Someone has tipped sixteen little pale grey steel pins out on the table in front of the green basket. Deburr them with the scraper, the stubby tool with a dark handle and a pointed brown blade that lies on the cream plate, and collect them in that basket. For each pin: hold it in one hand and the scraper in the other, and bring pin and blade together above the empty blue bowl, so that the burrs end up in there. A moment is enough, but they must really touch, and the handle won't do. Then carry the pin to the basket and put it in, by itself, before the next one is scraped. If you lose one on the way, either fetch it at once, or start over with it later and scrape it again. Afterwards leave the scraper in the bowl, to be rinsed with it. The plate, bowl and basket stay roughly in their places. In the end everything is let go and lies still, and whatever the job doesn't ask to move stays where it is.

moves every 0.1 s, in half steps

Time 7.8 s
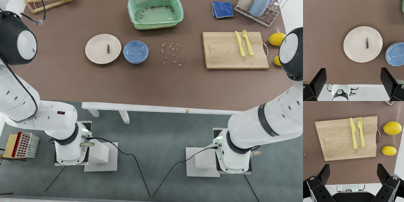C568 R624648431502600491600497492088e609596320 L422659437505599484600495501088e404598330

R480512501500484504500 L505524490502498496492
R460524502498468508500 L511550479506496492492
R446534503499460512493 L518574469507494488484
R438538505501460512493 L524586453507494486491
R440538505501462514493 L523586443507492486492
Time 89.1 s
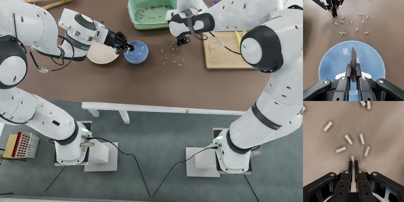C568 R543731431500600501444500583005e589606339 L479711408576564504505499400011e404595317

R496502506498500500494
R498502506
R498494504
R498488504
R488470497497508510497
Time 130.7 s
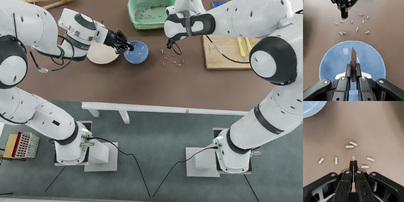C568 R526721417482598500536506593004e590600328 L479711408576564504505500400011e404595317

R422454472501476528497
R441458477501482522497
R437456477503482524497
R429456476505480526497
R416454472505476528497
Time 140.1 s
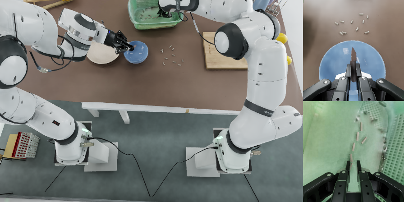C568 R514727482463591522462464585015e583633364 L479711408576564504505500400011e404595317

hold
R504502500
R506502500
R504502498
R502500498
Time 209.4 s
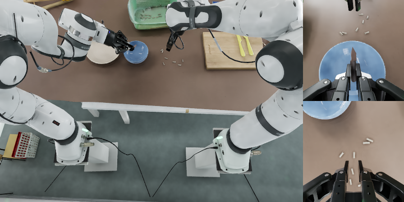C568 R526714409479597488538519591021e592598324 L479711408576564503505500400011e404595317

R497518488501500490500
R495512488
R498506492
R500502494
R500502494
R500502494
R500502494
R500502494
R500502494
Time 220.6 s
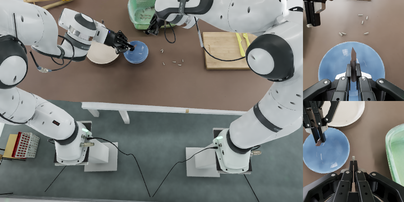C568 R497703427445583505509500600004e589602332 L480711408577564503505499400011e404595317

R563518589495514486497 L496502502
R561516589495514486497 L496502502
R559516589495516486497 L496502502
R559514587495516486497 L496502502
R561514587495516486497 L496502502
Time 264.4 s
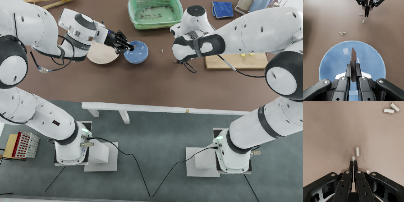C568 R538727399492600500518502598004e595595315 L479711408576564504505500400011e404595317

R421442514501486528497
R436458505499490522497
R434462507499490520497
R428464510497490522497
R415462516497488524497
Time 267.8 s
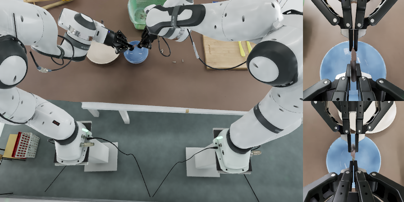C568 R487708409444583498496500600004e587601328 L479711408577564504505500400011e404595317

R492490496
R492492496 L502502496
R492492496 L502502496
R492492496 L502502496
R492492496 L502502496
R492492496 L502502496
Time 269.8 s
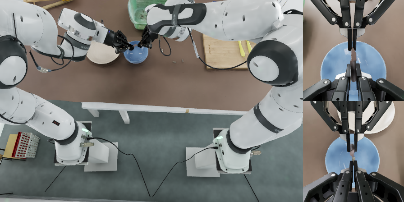C568 R488708411443582499496499600004e587601328 L479710408577564504505500400011e404595317

R560490573508506492497 L502504496
R560496579507504490497
R556506577503502488497 L494500504
R554510583503502486497 L494500506
R546514568501502488497 L494500506
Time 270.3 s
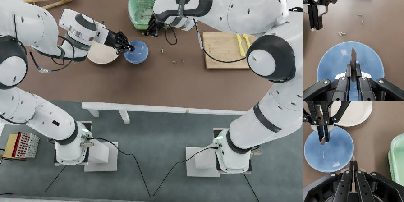C568 R496704426445583505499494600004e589602331 L480711407576564503504500400011e404595317

R546514570501504488497 L494500506
R548512574501504488497 L494500506
R552508583501506486497 L494500506
R546510568499504488497 L494500506
R546510570499506488497 L494500506
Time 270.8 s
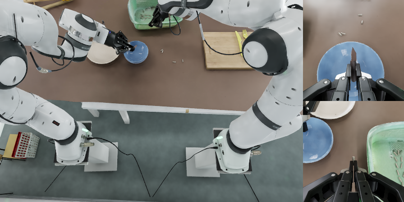C568 R502702439447584508501491600004e589605338 L480711407576564503504500400011e404595317

R548512574499506486497 L494500504
R552510583501506486497 L496500504
R546510568499504486497
R546512572499504486497
R548512578501506486497
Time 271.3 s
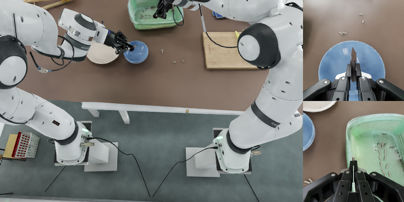C568 R507701453450586511502489599004e589609344 L479711408576564504505500400011e404595317

R552510585501506486497
R546512570501506488497
R540524572501506486497
R536536578501506486497
R534546586501506484497
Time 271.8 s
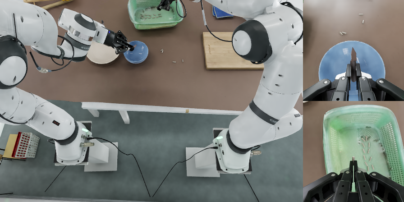C568 R512701465452587514504486599004e588614350 L479711408576564504505500400011e404595317

R530542569499506486497
R515562557501506486497
R500578546501506486497
R492588540503506486497
R492576534503506486497
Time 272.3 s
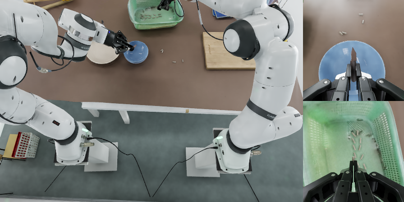C568 R512711475454588515505486599004e586624358 L479711408576564504505500400011e404595317

R492572530505506486497
R493564526507506484497
R497556522507508486497
R499550520507508486497
R503544518505506486497
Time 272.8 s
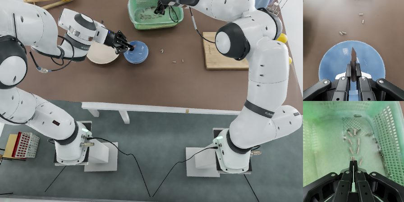C568 R508721478457588518507484598004e582630362 L479711408576564504505500400011e404595317

R507532514505504486497
R509528514505506486497
R509528514505506486497
R509530512507506486497
R509532512507506486497
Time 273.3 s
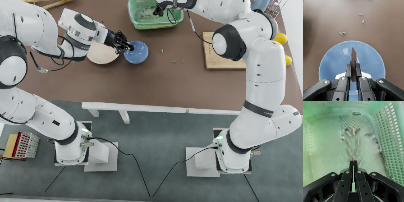C568 R507724479459589519508482598004e581632363 L479711408576564504505500400011e404595317

R507532512507506486497
R510528509505506488497
R512522509505504488517
R514516509503504488517
R514514509503504488517
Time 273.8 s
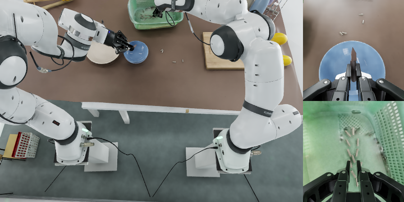C568 R507726480460589521508481598018e579634363 L479711408576564504505500400011e404595317

R514512507503504488506
R514514505503504488500
R514514503503502488500
R514514503503502488500
R514514503503502490500
R514514503503502490500
R514514503503502490500
R514514503503502490500
R514514503503502490500
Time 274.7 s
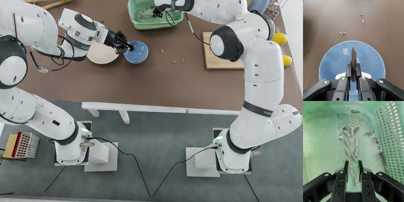C568 R507726480460589521508481598021e579634363 L479711408576564504505500400011e404595317

R512514503503504490500
R508510502502504494500
R504506500
R504502500
R506500500
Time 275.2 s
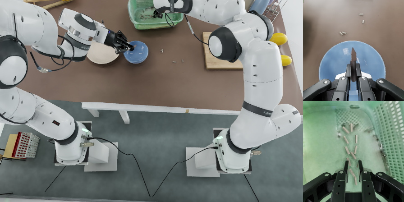C568 R508728481464590523509479597021e578634363 L479711408576564504505500400011e404595317

R506500500
R504500500
R504500500
R504500500
R504500500
R504500500
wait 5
R513466487494498498500
R527434479488498501500
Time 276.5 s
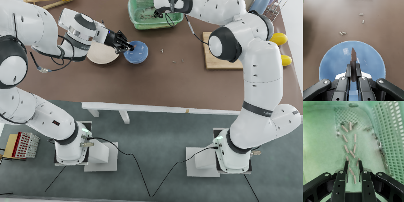C568 R509727481464591522509480597021e579633363 L479711408576564504505500400011e404595317

R542394468482498501500
R554362457480498501500
R561360433478498503500
R561374409476498503500
R548418387478498503500
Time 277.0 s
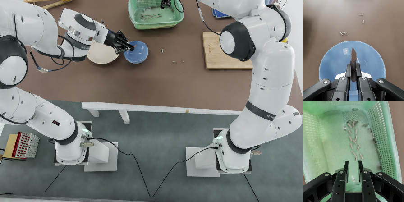C568 R517707476466593515509488599021e584624358 L479711408576564504505500400011e404595317

R536456374478498505500
R525482367480498507500
R515496393484498507500
R517496395484498507500
R517492395486498507500
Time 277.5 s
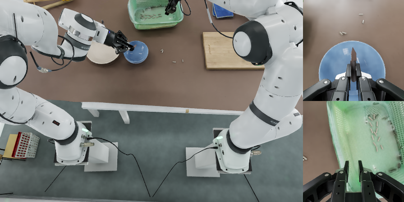C568 R523702459466594506510497599021e589611347 L479711408576564504505500400011e404595317

R518490387484498509500
R515488407488498509500
R517486403488498509500
R519486397488496509500
R520486385486496509500
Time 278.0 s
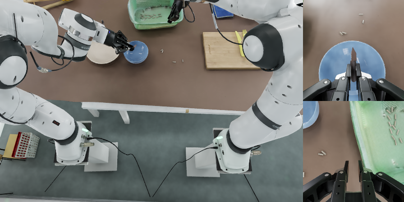C568 R527702445466594500511504599021e592605338 L479711408576564504505500400011e404595317

R515486405488494509500
R517484401488494507500
R517484397488494509500
R520486387486494509500
R515486407488494509500
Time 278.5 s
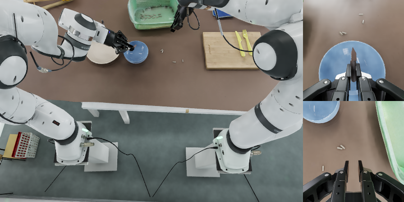C568 R530702432466594495511510599021e594600330 L479711408576564504505500400011e404595317

R517486403488496509500
R517486399488496509500
R518488387486496509500
R513488409490494509500
R513504411494494504500
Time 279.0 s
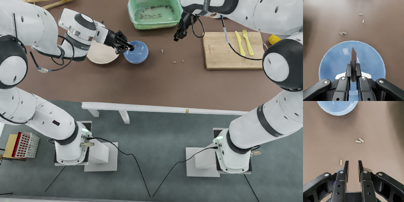C568 R534703416466593488511517598021e597596321 L479711408576564504505500400011e404595317

R512518419494496500500
R510528421496496500500
R505522440
R502522456502498496500
R500522468504500494500
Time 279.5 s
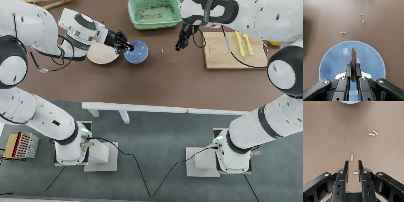C568 R536709406469594485511519598021e597595316 L479711408576564504505500400011e404595317

R499522476503500490500
R499520478503500490500
R499514482504500492500
R497512486503500490500
R499514488503500488500
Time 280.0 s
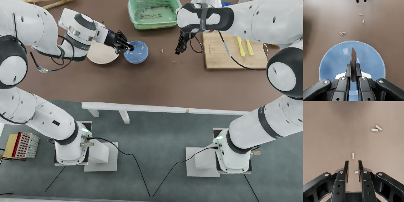C568 R536713404476596487513516598021e597595316 L479711408576564504505500400011e404595317

R497516488503498488500
R495518490503498488500
R496516492501498490500
R494512494
R494508496
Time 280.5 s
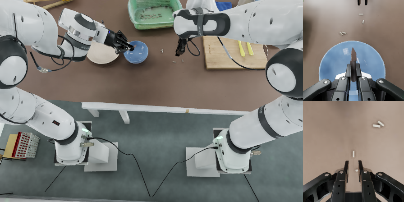C568 R537715403483598489514514598021e596595316 L479711408576564504505500400011e404595317

R494504498
R494502498
R494502498
R496502500
hold
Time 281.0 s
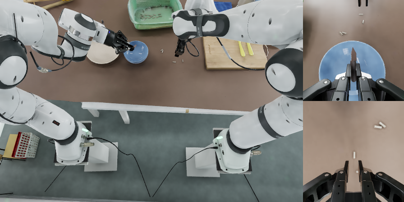C568 R536716403483598489514514598021e596595316 L479711408576564504505500400011e404595317

hold
hold
R502520498504500494500
R502542496509500488500
R502556492511500483500
R499560486511500483500
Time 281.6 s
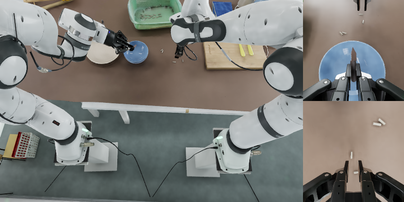C568 R536721403489599493514508599021e595596318 L479711408576564504505500400011e404595317

R499548486509500486500
R501538488509500486500
R504528492509500486500
R504522492507500488500
R502520492506500492500
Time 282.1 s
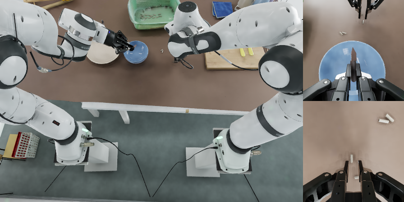C568 R536728402499600499515501599021e593597321 L479711408576564504505500400011e404595317

R502518494
R502518496
R504516496
R504514496
R504512496
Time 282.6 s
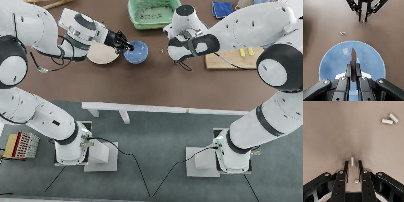C568 R536730402500600500514500599021e592598322 L479711408576564503505500400011e404595317

R504508496
R504506496
R504504496
R504502496
R504502496
R504502496
R504502496
R504502496
R504502496
R506502494
R508502494
R508502494
R508502494
R508502494
R508502494
R508502494
R508502494
R508502494
R508502494
R510502491
R511502489
R511502489
R511502489
R511502489
R511502489
R511502489
R511502489
R511502489
R511502489
R512480491496500504500
R510458491493500510500
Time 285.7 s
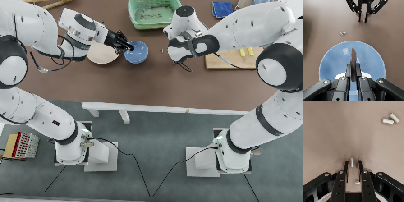C568 R536731401500600500515500599021e592598322 L479711408576564503505500400011e404595317

R508436496489500515500
R508418502487500519500
R506416504487500519500
R502422504487498519500
R500438500487498521500
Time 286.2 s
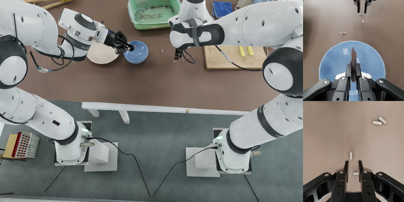C568 R536721403490599495516507598021e595596318 L479711408576564503505500400011e404595317

R498452498485496521500
R498466496487496517500
R498476494491496510500
R496480494494496508500
R496484492494496506500
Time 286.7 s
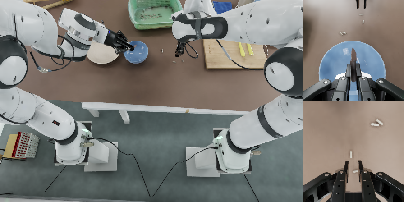C568 R537718404486599491515511598021e595596317 L479711408576564503505500400011e404595317

R495484490494496506500
R495484490494498506500
R495484490494498506500
R494484492494498506500
R494484492494498506500
R494484492494498506500
R494484492494498506500
R494484492494498506500
R496484494496496506500
R500488496
R504492498
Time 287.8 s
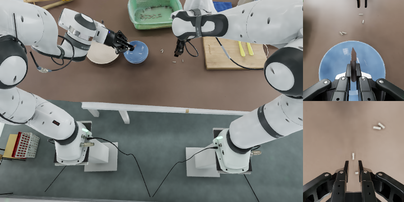C568 R535716403483598489514513598021e596596317 L479711408576564503505500400011e404595317

R506494496
R506496496
R506496496
R506496496
R506496496
R506496496
R506496496
R504496496
